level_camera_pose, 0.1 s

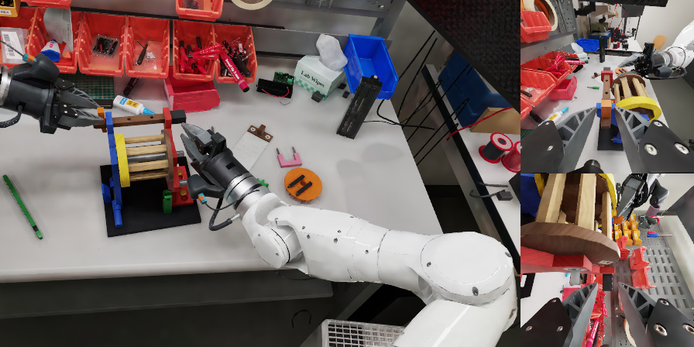R -19 680 596, -69 0 73, 0 -100 0, 30. L -196 655 589, 83 51 23, 29 -3 -96, 26. Camera 858, 15 79 60, 98 -18 0
R495670399431500573500400500030 L451664397583551523529497404026

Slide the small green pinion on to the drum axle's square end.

R495670399432500573500400500030 L451663397583550523529497404025
